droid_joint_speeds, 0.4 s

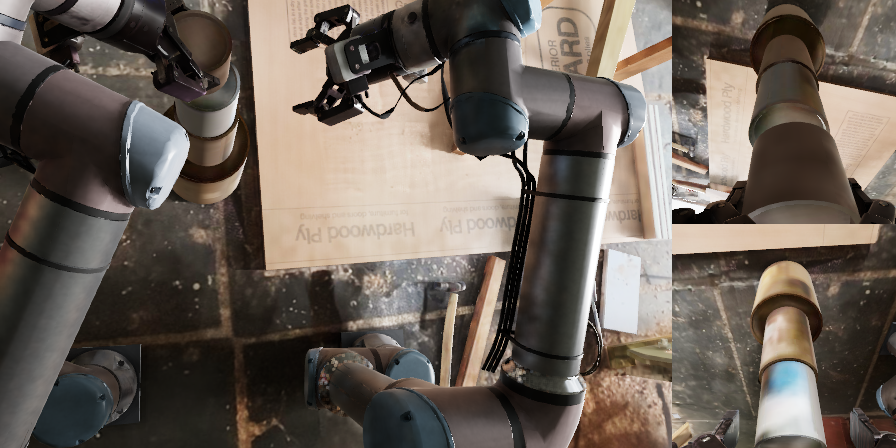R joints 87 -90 74 -71 -51 -93, 480 -28 494, 0 64 -77, -100 0 0, 87. L joints 65 -94 75 -95 -116 45, 484 98 543, 15 -55 -82, 96 26 -1, 80. Camera 185 97 1118, 14 -27 -95, -3 -96 27

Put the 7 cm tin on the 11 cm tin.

[0.00, 0.00, 0.00, 0.00, 0.00, 0.00, 0.00, -0.03, -0.02, 0.08, -0.07, 0.01, -0.03, 0.55]
